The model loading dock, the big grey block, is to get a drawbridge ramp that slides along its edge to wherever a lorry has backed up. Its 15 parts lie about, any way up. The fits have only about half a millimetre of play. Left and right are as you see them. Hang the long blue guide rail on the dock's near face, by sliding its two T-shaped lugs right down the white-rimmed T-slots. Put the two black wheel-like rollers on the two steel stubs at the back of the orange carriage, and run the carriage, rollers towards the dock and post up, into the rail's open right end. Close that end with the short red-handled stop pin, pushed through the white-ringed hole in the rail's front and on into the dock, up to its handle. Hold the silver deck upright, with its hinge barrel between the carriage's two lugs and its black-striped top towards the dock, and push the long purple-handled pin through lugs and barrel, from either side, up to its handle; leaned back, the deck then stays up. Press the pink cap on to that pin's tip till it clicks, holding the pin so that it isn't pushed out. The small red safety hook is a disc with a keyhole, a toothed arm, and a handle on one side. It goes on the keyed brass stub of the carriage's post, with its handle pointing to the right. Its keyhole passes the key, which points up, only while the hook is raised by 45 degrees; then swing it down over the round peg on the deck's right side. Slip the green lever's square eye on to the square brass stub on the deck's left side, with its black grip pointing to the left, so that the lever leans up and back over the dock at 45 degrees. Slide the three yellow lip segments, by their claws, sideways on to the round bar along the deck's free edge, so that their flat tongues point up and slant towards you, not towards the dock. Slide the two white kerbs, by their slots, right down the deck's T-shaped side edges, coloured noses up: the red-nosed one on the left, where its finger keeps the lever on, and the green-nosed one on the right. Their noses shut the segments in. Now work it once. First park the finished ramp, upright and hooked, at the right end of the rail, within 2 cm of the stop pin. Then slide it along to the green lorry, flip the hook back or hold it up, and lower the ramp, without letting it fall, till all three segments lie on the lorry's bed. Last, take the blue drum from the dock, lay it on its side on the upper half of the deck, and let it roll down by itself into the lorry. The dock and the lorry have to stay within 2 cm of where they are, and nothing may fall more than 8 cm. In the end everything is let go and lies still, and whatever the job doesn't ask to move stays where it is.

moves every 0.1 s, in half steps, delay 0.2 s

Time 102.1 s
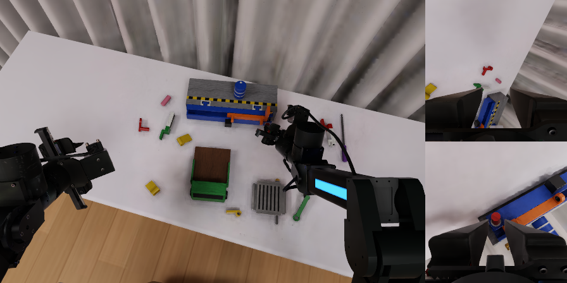C567 R542684341472560575414450508021 L434645306507570571475432569037

R497502494
hold
hold
hold
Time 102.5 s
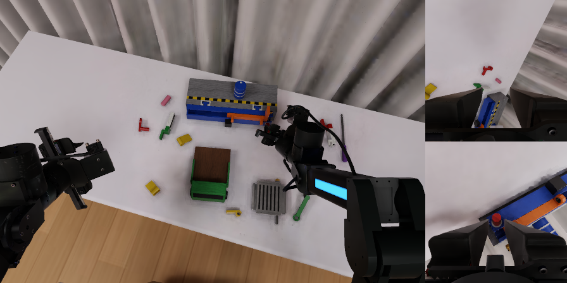C567 R542685341472561575414450508021 L434645306507570571475432569037

hold
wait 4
R504490489
R510480478
R523474471501502496500
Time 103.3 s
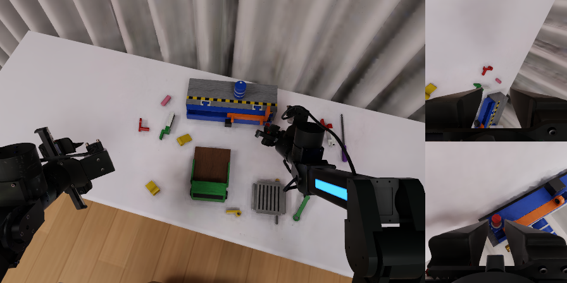C567 R542685340472561574414450508021 L434645306507570571475432569037

R533472471499502492500
R552476472495502485500
R566478472492504479500
R560488475490504479500
